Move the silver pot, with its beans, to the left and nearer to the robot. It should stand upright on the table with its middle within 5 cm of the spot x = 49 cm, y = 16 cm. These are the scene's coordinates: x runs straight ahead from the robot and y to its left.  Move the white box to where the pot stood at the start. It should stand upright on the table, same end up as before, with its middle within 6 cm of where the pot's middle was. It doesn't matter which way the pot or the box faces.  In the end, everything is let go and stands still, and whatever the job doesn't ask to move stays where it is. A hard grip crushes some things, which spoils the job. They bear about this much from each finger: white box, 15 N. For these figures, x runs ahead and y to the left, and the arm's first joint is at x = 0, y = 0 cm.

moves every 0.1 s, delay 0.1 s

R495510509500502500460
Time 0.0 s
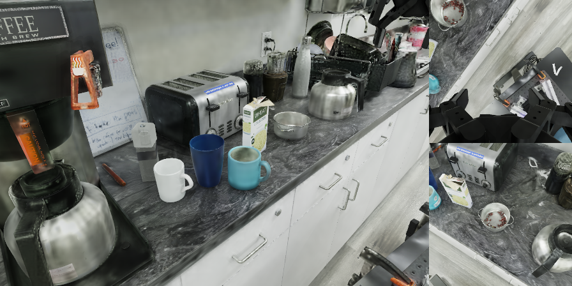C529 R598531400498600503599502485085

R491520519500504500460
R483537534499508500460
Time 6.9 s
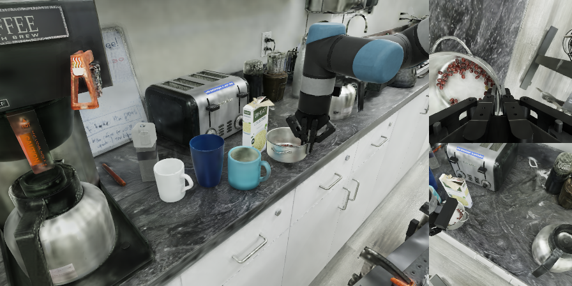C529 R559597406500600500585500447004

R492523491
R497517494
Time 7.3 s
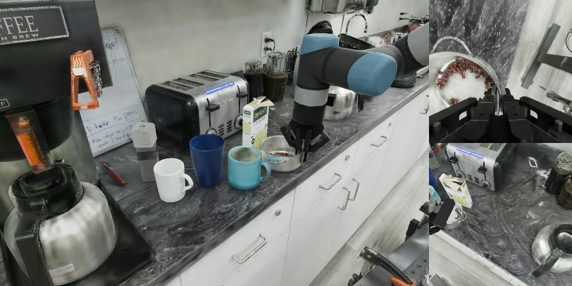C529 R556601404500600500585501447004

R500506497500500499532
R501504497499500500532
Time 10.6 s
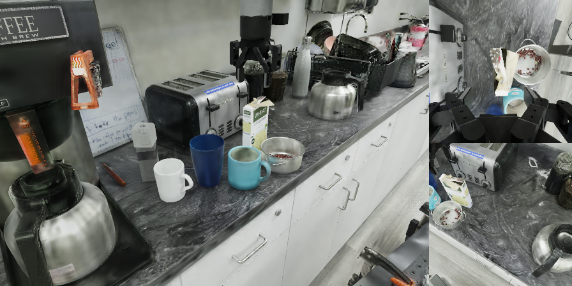C529 R524555424500600500578500437072

hold
hold
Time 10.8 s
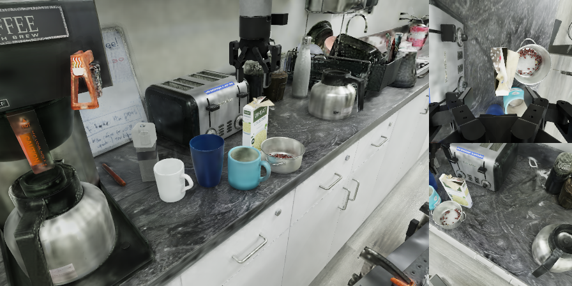C529 R524555424500600500578500437072

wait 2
R501508500500499500500
R502516500500497500500
R502531499500496500500
R502544499500496500500
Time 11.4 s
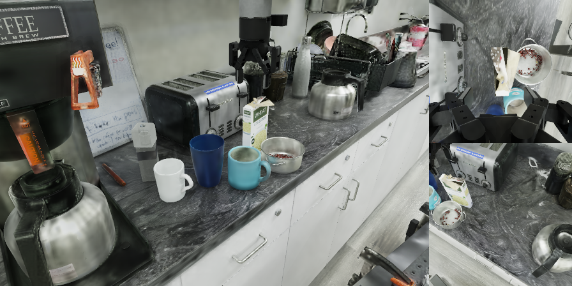C529 R524556424500600500578500438072

R502553499
R502558500
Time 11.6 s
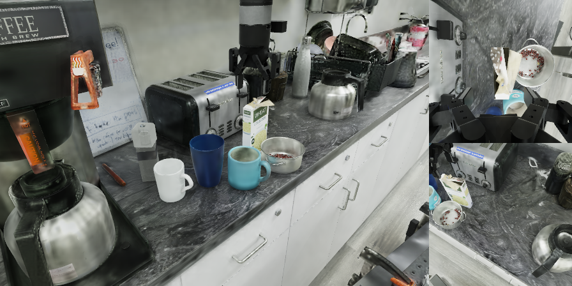C529 R524561424500600500579500439072

R502552500
R502546500
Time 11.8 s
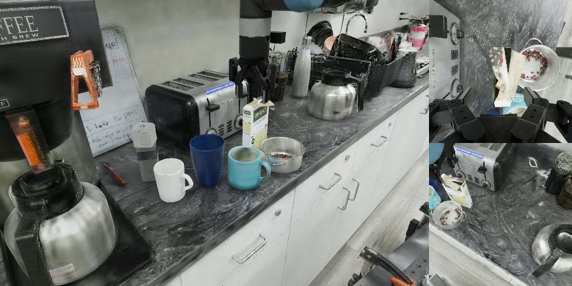C529 R524567424500600500580500440072

R502532500
R502521500
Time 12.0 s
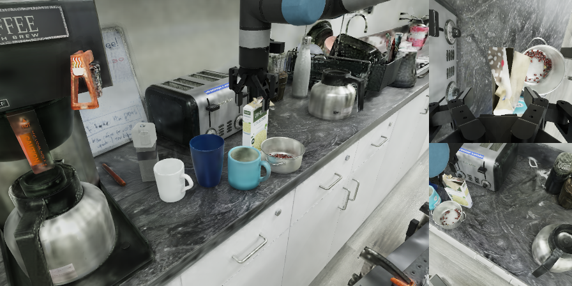C529 R524573424500600500580500440072

R502512500
R502507500
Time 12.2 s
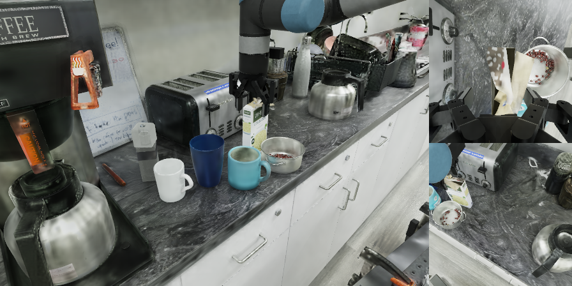C529 R524576424500600500580500440072

R501505500
R501503500
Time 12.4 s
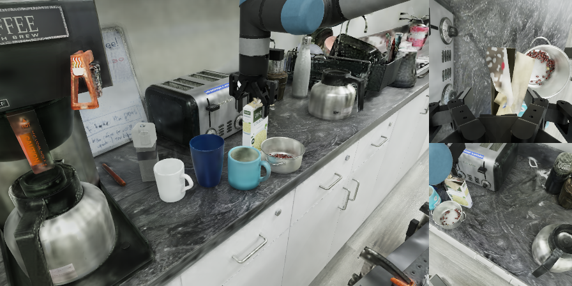C529 R524577424500600500580500440072

R501502500
hold
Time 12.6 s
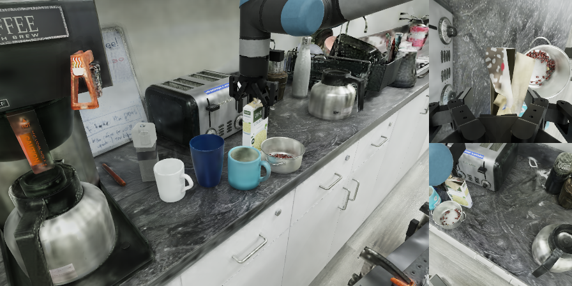C529 R524577424500600500580500440072

hold
hold
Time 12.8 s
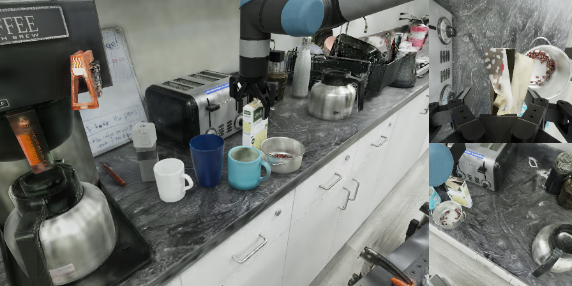C529 R525577424500600500580500440072

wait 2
R500499500500500500460
R500499500500500500460
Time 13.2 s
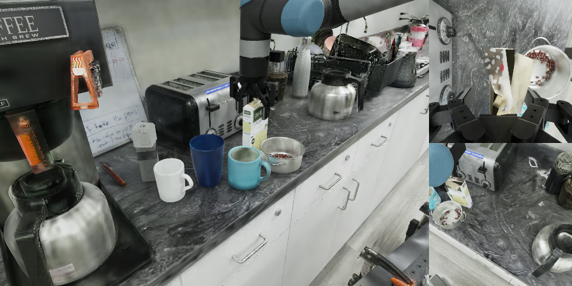C529 R525577424500600500580500440072

R500499500500500500460
hold
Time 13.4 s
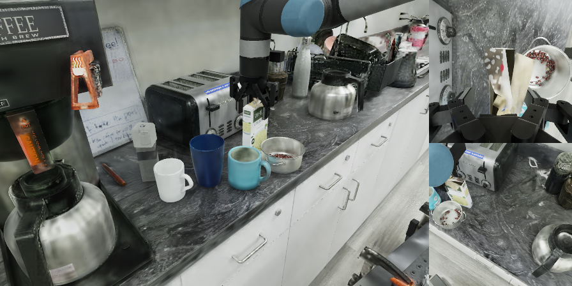C529 R525577424500600500580500440066

R500499500500500500464
R499499500500500500479
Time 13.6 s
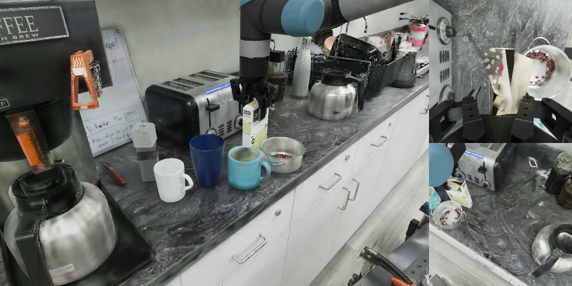C529 R525577424500600500580500440032

R499499500500500500493
R499499500501500500493
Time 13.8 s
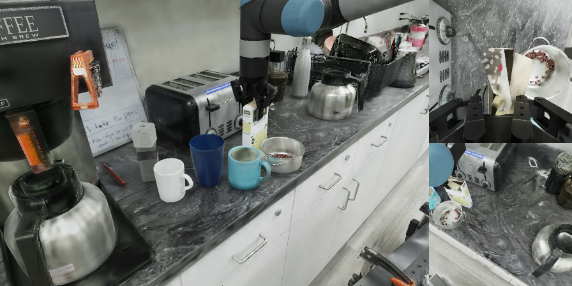C529 R525577424500600499580499440026

R499490500
R499482500
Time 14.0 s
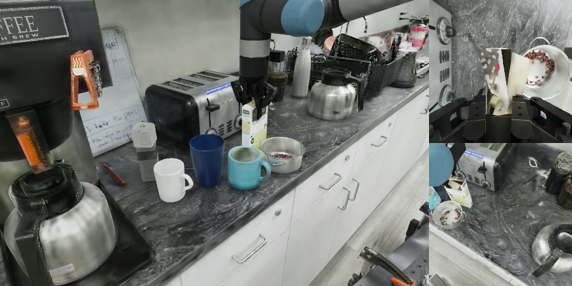C529 R525577424500600500580499440025

R500476500
R500473500
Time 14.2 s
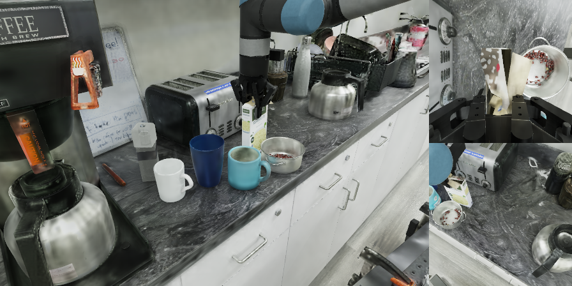C529 R525576424500600500580500440025

R500478500
R500484500
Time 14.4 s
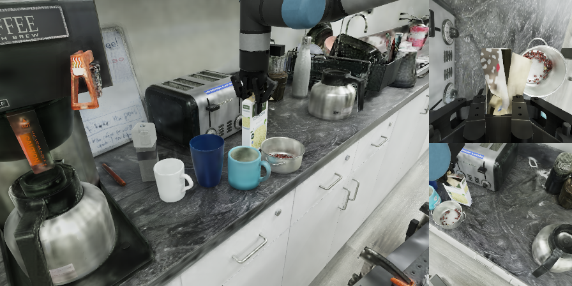C529 R525573424500600500580500440025

R500490500
R500494500
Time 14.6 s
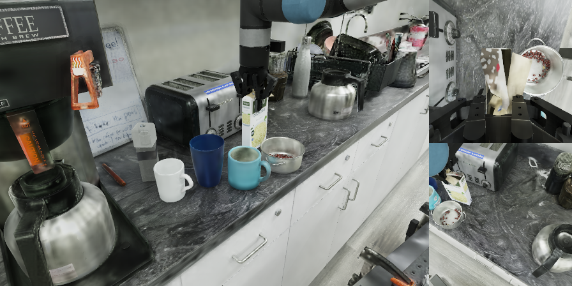C529 R525571424500600500580500440025

R500496500
R500497500
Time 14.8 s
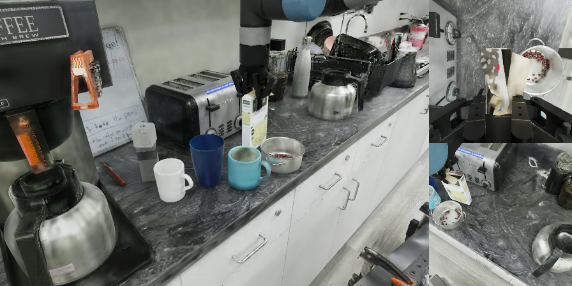C529 R525570424500600500580500440025

hold
hold
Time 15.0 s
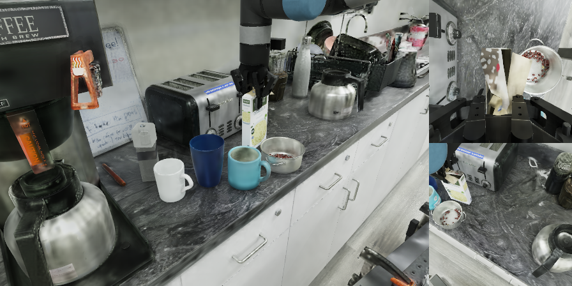C529 R525570424500600500580500440025

hold
hold
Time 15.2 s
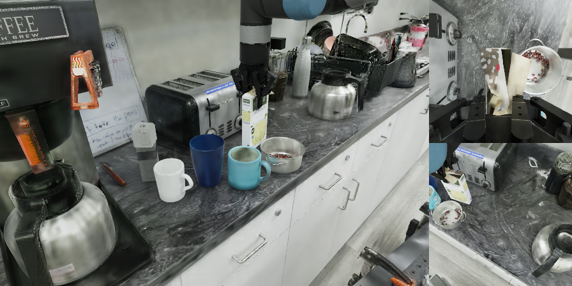C529 R525569424500600500580500440025

hold
R504501512
R509501524
R524501542
R538502557
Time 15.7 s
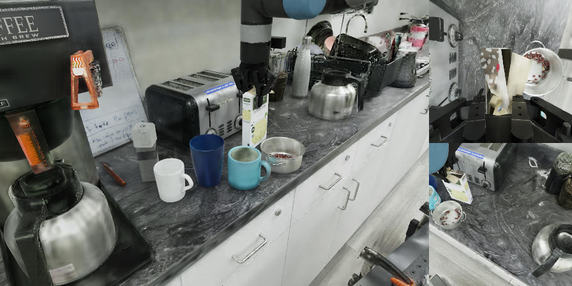C529 R525569426500600501580500440025

R557502563
R572502566
